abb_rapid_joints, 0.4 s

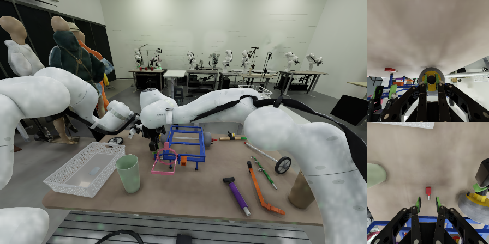R joints 24 51 43 -66 -34 105 -27, 490 156 69, 0 0 -100, 100 3 0, 44. L joints 11 31 -18 -102 -51 123 -61, 648 193 49, -1 -76 -65, 100 0 -1, 23. Camera -102 -27 571, 88 4 -47, 6 -100 1
T_ROB_R: MoveAbsJ [23.7,50.7,42.7,-66.4,-33.7,104.7,-26.9], vmax, fine, tool0;
T_ROB_R: g_MoveTo 43.7;
T_ROB_L: MoveAbsJ [10.9,31.3,-17.9,-101.5,-51.4,123.2,-60.9], vmax, fine, tool0;
T_ROB_L: g_MoveTo 23.1;

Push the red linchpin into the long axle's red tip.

T_ROB_R: MoveAbsJ [24.9,51.3,42.1,-65.5,-34.6,105.0,-26.3], vmax, fine, tool0;
T_ROB_L: MoveAbsJ [10.7,31.6,-17.7,-101.6,-51.1,123.6,-60.8], vmax, fine, tool0;
T_ROB_L: g_MoveTo 0.0;
